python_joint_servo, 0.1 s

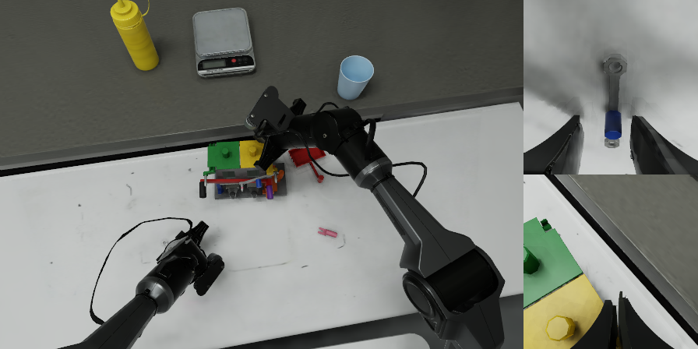R joints 20 120 -110 23 49 -43, 501 -46 175, 43 48 -76, 78 -62 5, 0. L joints -36 106 -58 31 44 80, 320 170 25, 28 27 -92, -69 72 0, 31. Camera 161 1 794, 38 -5 -92, -14 -99 0
right.servo_j([0.343, 2.096, -1.913, 0.405, 0.858, -0.744])
right.gripper.move(0.000)
left.servo_j([-0.636, 1.856, -1.019, 0.537, 0.773, 1.390])
left.gripper.move(0.031)

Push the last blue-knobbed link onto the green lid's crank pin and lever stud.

right.servo_j([0.346, 2.103, -1.892, 0.439, 0.912, -0.738])
left.servo_j([-0.622, 1.866, -1.002, 0.556, 0.746, 1.360])
